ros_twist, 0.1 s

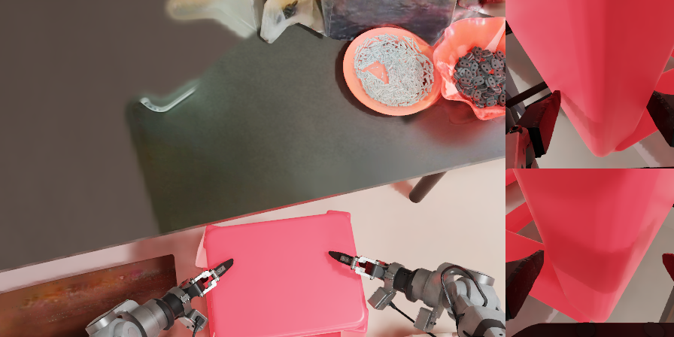R 415 -153 393, 46 76 -46, -5 54 84, 99. L 399 104 395, 60 -66 -45, -5 53 -85, 68. Camera 144 44 1755, 33 -1 -94, -3 -100 0

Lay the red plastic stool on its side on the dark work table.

right_twist: {linear: {x: 0.028, y: 0.004, z: -0.010}, angular: {x: 0.00, y: 0.00, z: 0.00}}
right_gripper: {position: 0.100}
left_twist: {linear: {x: 0.000, y: 0.000, z: 0.000}, angular: {x: 0.00, y: 0.00, z: 0.00}}
left_gripper: {position: 0.027}
